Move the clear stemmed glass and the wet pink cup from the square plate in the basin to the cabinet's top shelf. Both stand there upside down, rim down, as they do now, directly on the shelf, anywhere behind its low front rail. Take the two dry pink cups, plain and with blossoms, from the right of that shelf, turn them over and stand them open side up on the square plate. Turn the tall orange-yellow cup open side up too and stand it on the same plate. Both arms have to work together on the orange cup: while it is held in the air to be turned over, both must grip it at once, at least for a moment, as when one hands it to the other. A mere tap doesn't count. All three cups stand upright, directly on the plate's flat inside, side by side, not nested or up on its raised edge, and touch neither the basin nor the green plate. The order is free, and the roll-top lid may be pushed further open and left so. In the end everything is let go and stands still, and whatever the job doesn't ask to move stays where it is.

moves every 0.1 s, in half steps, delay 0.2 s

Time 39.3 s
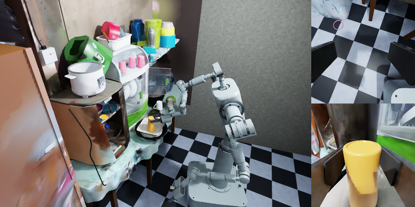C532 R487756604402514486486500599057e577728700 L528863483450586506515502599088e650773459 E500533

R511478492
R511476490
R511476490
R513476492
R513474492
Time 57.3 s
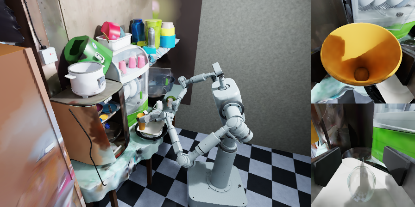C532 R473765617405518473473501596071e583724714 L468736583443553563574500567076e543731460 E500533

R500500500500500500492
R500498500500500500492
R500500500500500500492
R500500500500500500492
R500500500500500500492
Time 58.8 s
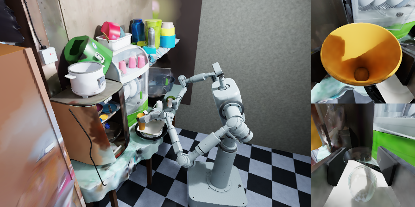C532 R473761617406519473472501596052e582721715 L468736583443553563574500567076e543731460 E500533

R502482500
R500494500
hold
hold
hold
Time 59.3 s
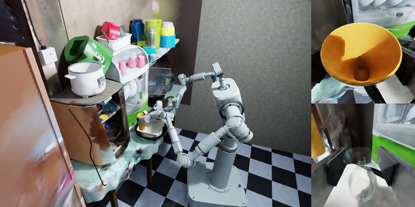C532 R474756617406518473473501596052e579716715 L468736583443553563574500567076e543731460 E500533

R480446501501504506500e489486493
R436314505501514522500e461448481
R412168506501524534500e435400465
R452274501499514522500e456430476
R479242495497512523500e460412473
R505154493500518526500e450372456
R516262488499508520500e470412472
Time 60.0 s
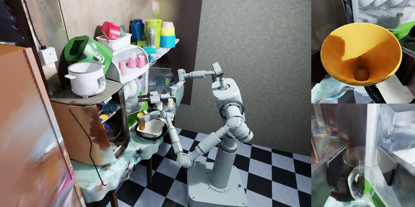C532 R459698620401500490490495599052e570700710 L468736583443553563574500568076e543731460 E500533

R534322483500502514500e483428478
R535348491501504508500e487434480
R521412493499500506500e494464489
R506484497
hold
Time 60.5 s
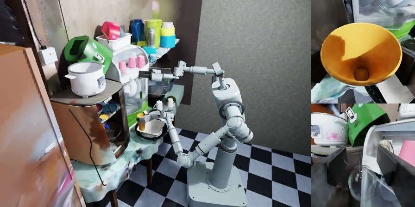C532 R466646615401486493494495600052e563681703 L468736582443553562574500568076e543731460 E500533

hold
hold
R487484512500506500500e497500490
R458448548498518498500e488498471
R431420590495530493500e479494452
R422422613492536485500e475490437
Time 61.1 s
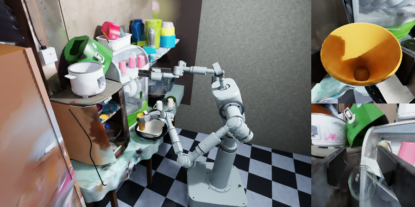C532 R462642621401487500501494600052e562680700 L468736583443553562574500568076e543731460 E500533

R429448615489534477500e477488433
R446476592488524473500e482490440
R469498555491512481500e489494463
R489502520495504493500e496498486
hold
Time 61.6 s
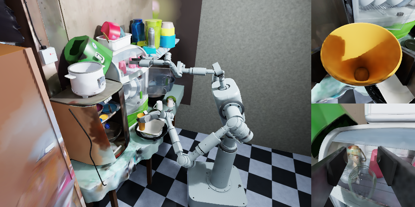C532 R446630647404506526526499596052e558678687 L468736583443553562574500568076e543731460 E500533

hold
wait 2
R488502502
R476504505
R475504507
R475504509
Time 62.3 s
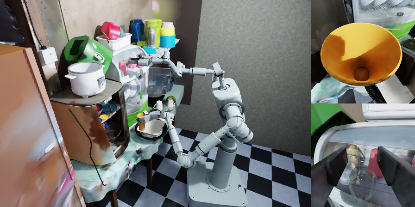C532 R443630648404507526526499597052e557678685 L468736583443553562574500568076e543731460 E500533

R475504509500502498500
R482512504
R488522504497500496500
R488526504
R490520503
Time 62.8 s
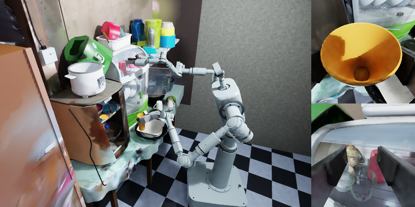C532 R438632649404508527527499596052e557678684 L468736583443553562574500568076e543731460 E500533

R494524503498500498500
R496528503
R496528503497500496500
R498528502
R498518500
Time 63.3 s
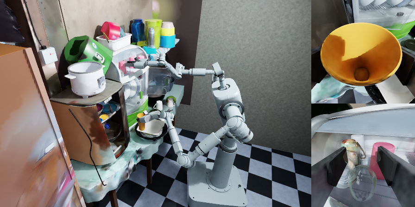C532 R436639649404511526526500596052e557681684 L468736583443553562574500568076e543731460 E500533

R498512500
R500510500
R500506500
hold
R500500500500500498523
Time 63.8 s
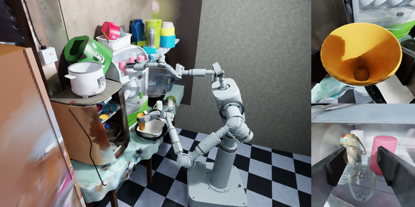C532 R436643649404512526526501597052e557683685 L468736583443553562574500568076e543731460 E500533

R500502502500500498523
R500500500500500500510
hold
hold
hold
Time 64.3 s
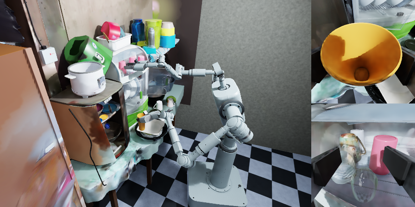C532 R436643649404512526526501597075e557683685 L468736583443553562574500568076e543731460 E500533

R504488499
R508478499
R508480497
R510480497
R514478496
R514476496
R516476496
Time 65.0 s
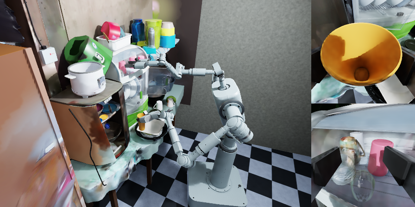C532 R438639650404513526527500596075e557680685 L468736583443553562574500568076e543731460 E500533

R512482496
R504490497
hold
hold
hold
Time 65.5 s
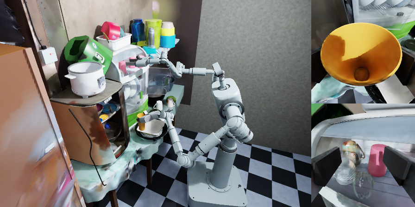C532 R440634649404512526526500596075e557678684 L468736583443553562574500568076e543732462 E500533

hold
L501510524500504500500e501508520
L503532584502508500500e506524572
L516552647502512498500e517538629
L534564679500516498500e528540656
L549552675502518500500e535528647
L544532619500512498500e527514599
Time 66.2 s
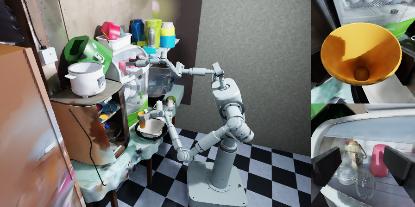C532 R440634647404512525526500597075e556678684 L471745608448553567579500561076e546736478 E500533

L520514548e511504541
L504500512
hold
hold
hold
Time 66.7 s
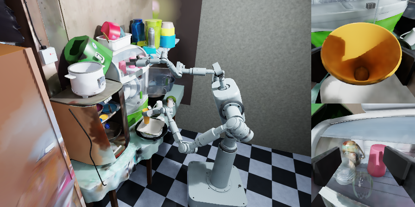C532 R440634649404512526527500596075e557678684 L477750625453554570583499556076e550740496 E500533

L502512498
L502524498
L502528500500502500500e525528507
L502528500e528530510
L504524499
L502516500
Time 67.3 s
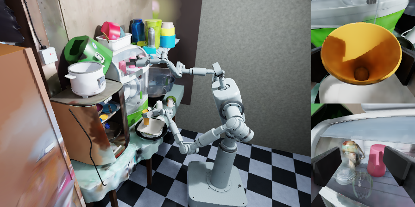C532 R440634649404512526527500596075e557678684 L477755624453554570583500555076e552742496 E500533

L500512500
L500508500
L500506500
L500502500502500502514e508508503
L500500500502500502512e508508503
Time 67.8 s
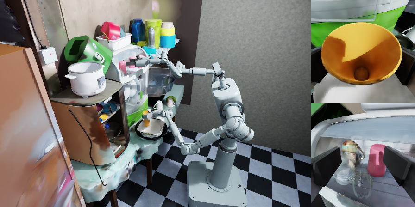C532 R440634649404512526527500596075e557678684 L477758624453553570583499556076e554745497 E500533

hold
hold
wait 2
L503490495
L507480489
L508476487
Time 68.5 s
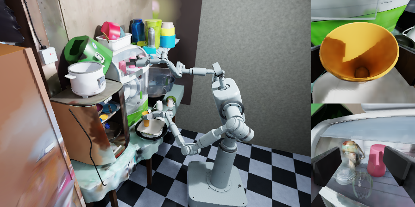C532 R440634649404512526527500596075e557678684 L477758624453553571583500556088e555746496 E500533

L509476489
L507476489
L506476487
L506476487
L507478489
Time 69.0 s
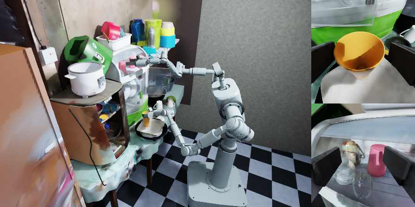C532 R440634649404512526527500596075e557678684 L480751621453553571583500555088e555745495 E500533

L503488495
Le505502507
hold
hold
hold
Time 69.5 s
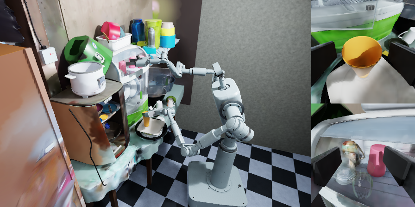C532 R440634649404512526527500596075e557678684 L480748619453552571583500556088e554745494 E500533

hold
L500498500500498498500e500500502
L500496500503496495500e502502502
L502490500511492492500e508508499
L504488497516488486500e512512498
L503484495520486483500e514516498
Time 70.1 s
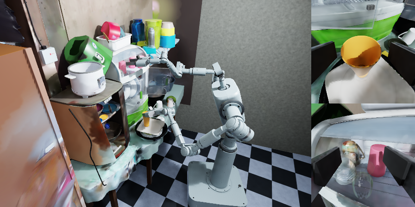C532 R440634649404512526527500596075e557678684 L480747619452552571581495558088e555746494 E500533

L503480494524482481500e518518498
L505480491527480476500e522520497
L503476490531478474500e524522497
L502474486535476473500e526524496
L504472483536476471500e530526496
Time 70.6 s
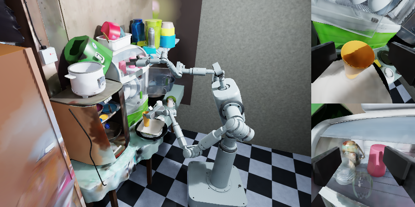C532 R440634649404512526527500596075e557678684 L481742617449544574566464566088e560751493 E500533

L501472480538476469500e530526498
L499470476540476468500e532526496
L500472472540478466500e532524498
L500472470540478468500e532524498
L500472468540478468500e532522496
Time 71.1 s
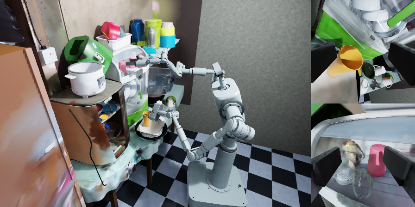C532 R441634649404512526527500596075e557678684 L481733612443531576534425557088e568758492 E500533

L499474466538480470500e532520498
L497476464537482473500e530520498
L497478466537484473500e528518498
L498480468533486475500e526516498
L498482468528488480500e522514499
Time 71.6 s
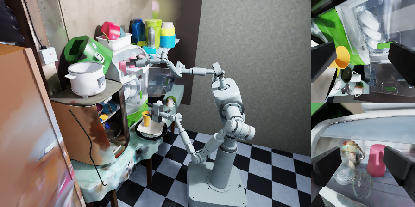C532 R441634649404512526527500596075e557678684 L481725603436520574502404527088e576763491 E500533

L498484472524488483500e520510497
L499490478520492485500e516508498
L500494484515494490500e512506498
L499498490507496493500e508504501
Le502500502
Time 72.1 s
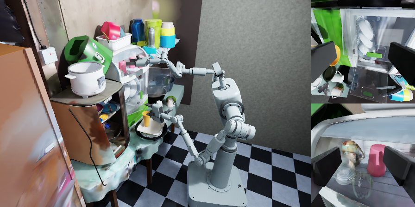C532 R441634649404512526527500596075e557678684 L480721596432514571485401505088e581766491 E500533

hold
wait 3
R501502508500504500500e500502498
R504504530502512500500e499508492
R510508555502522502500e496514486
R517510578502532502500e495520480
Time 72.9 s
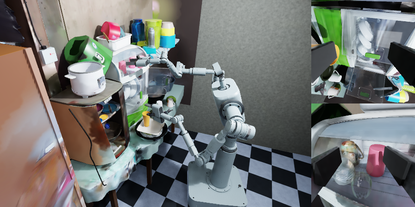C532 R441634651405512529529500596075e557678684 L480721596431514571484401505088e581766491 E500533

R529514593500540500500e494522475
R544516599500546502500e496524470
R556516601500550502500e496528468
R568520596498550502500e498528468
R574522585496548503500e498528472
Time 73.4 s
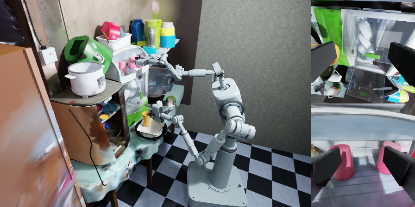C532 R451637678425510565566499575075e556684677 L480721596431514571484401505088e581766491 E500533

R574522569496542503500e498526474
R568520551497536505500e501522478
R556516537496528503500e500516484
R533508520498516502500e501510490
R509502505e499504496
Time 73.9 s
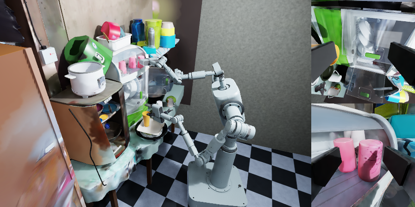C532 R470642696454511588589504546075e556690671 L480721596431514571484401505088e581766491 E500533

R500502500
hold
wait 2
R495502509
R491504519
R489506524
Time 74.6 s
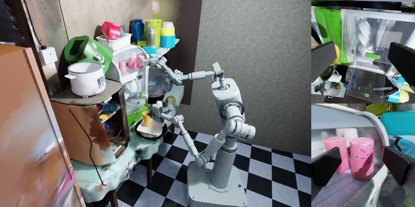C532 R471643697456511589590505543075e556691670 L480721596431514571484401505088e581766491 E500533

R487508526
R489506522
R491506521
R489506524
R489506526
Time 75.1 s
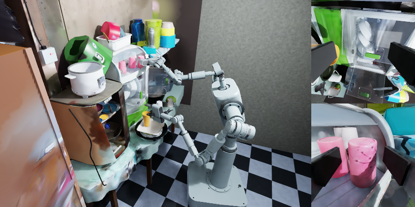C532 R468644703456511589590505544075e556692673 L480721596431514571484401505088e581766491 E500533

R489506526
R491506521500500498500
R494504517
R494502513
R497502506500500500495
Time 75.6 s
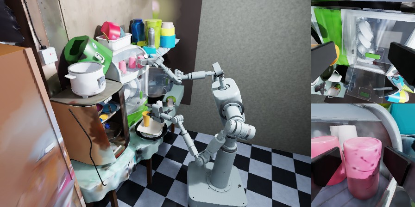C532 R465646708456511589590504544075e556692676 L480721596431514571484401505088e581766491 E500533

R500500502500500500495
R500498502500500500492
R500500500500500500492
R500500500500500500492
R500500500500500500492
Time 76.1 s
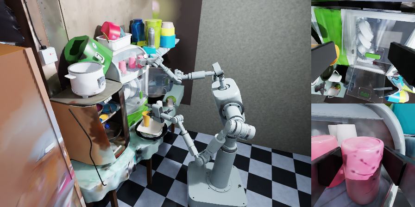C532 R465646710456511589590504544066e556692676 L480721596431514571484401505088e581766491 E500533

R500500500500500500495
R500500500500500500495
R502496498500500500506
R501492494
R504486487505500505500
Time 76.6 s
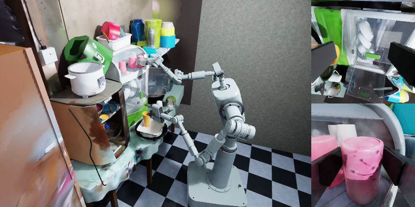C532 R465646710456511589590504544065e556692676 L480721596431514571484401505088e581766491 E500533

R505482481508502511500
R505484477506502513500
R505486481505500509500
R508484487505502509500
R508480487506502511500
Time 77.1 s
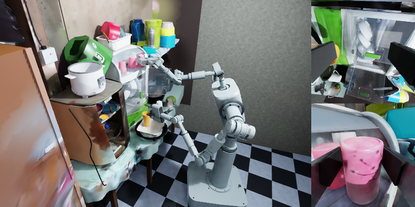C532 R466642707457504590590509543065e556693675 L480721596431514571484401505088e581766491 E500533

R508478487508502511500
R509482491505502509500
R505482491
R503476492
R503472492502500502500
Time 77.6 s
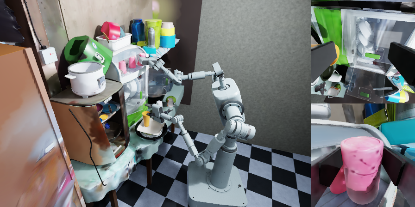C532 R468638703459496591590515542065e556692674 L480721596431514571484401505088e581766491 E500533

R501478494
R503480494
R507476491498500498500
R503484495
R500494498
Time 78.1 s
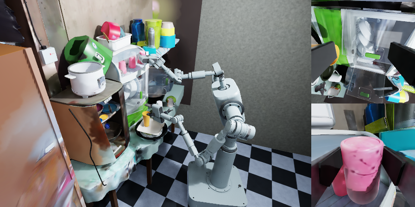C532 R469631701459495591590515542065e556689673 L480721596431514571484401505088e581766491 E500533

hold
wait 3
R502498488501496504500e500506502
R504494455500488518500e503520504
R506492412501476536500e505536505
R514496371500464546500e509550507
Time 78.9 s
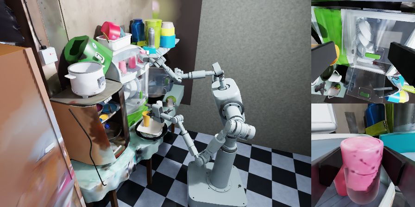C532 R470629697455493589587521545065e556691672 L480721596431514571484401505088e581766491 E500533

R527508345497454551500e511558509
R540522333493446549500e516564510
R554530333490442544500e516560510
R560534350489446536500e516552510
R551534388489458524500e513540506
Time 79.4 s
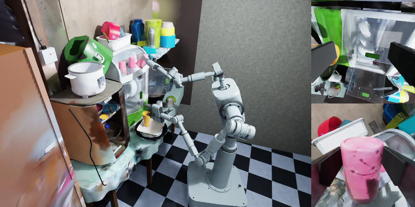C532 R479632655429470563541556572065e558703673 L480721596431514571484401505088e581766491 E500533

R535522435491474511500e508524503
R513510476497490505500e504510501
R501502496
hold
hold
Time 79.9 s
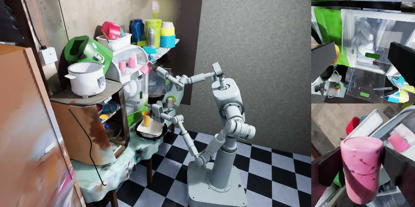C532 R486636639420465549517564575065e561710674 L480721596431514571484401505088e581766491 E500533

hold
R494512497498496498500e502508500
R476548489489488495500e512532498
R457596480477478493500e524564497
R446640471464470489500e540590495
R445674465454466486500e553606493
R454696460445464483500e570614492
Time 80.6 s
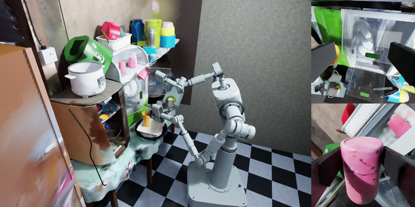C532 R479651635413473542510573568065e565720674 L480721596431514571484401505088e581766491 E500533

R468708458439466482500e582616491
R486698459437472482500e585604488
R501686464441480480500e587592486
R510658470447486483500e579574487
R515618476458490488500e564554493
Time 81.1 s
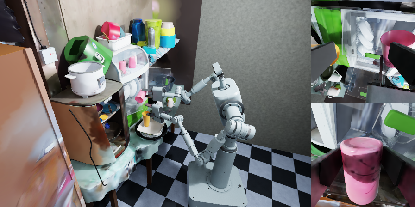C532 R470702624402504519508597522065e583747672 L480721596431514571484401505088e581766491 E500533

R512568486475494491500e540530495
R505526495492498497500e516512498
R500506500
hold
hold
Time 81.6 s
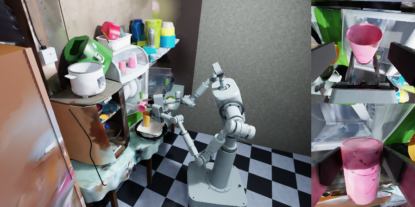C532 R473723620402515509515599496065e596758670 L480721596431514571484401505088e581766491 E500533

hold
L491498505
L480498513
L476498515
L476498513502498500500e468484484
L485498508e468488476
L487502510
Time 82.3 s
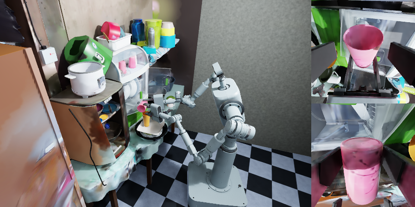C532 R473723620402515509515599496065e596758670 L475720598431513571483401502088e578764492 E500533

L482504517
L480504519
L480502519e473484496
Re493494509 L483502521e468482490
Re491492509 L484500516
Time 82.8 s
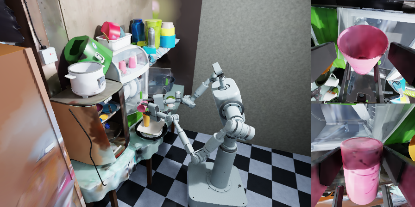C532 R473723620402515509515599496065e596758670 L471721602431513571483401502088e573761491 E500533

L487502512
L489502510
L495500505500500502495e487492492
L498498502500500502495e488494489
L500500500498500500492
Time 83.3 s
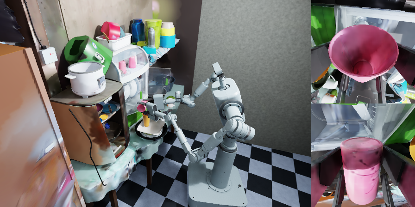C532 R473722620402515509515599496065e595757671 L468721605431513571484401502085e569759491 E500533

L500500500500500500492
L500498500500500500492
L500500500500500500492
L500498500500500500492
L500500500500500500495
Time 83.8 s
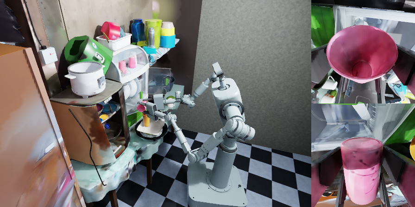C532 R473722620402515509514599496065e595757672 L468722606431513571484401503076e568758490 E500533

L500498500500500500495
L500500498500500500506
hold
R500498500500500500521
R500500500500500500521
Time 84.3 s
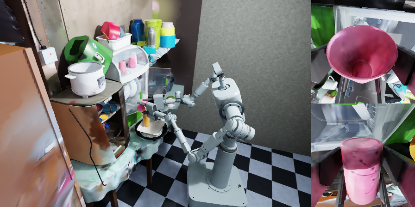C532 R473722620402515509515599496065e595757672 L468722606431513571484401503076e567758490 E500533

R500500500500500500508
hold
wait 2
R504498512
R505498522
R505500522
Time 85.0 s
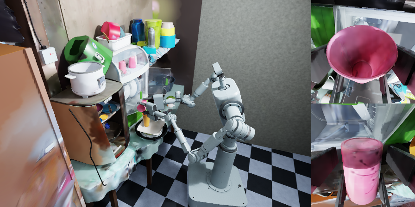C532 R473723620402515509515599496086e595757673 L468722605431513571484401503076e567758490 E500533

R505498522
R505498520 Le486492486
R504500518 Le484490484
R504500516
R502498514e495492523
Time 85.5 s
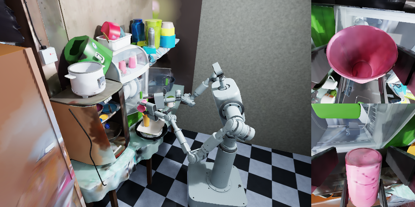C532 R474722626402515509515599496086e596757678 L468722605431513571484401503076e566757489 E500533

R502498512e493490523
R502498512
R503498510 Le486492488
R503498508 Le486490486
R501500508
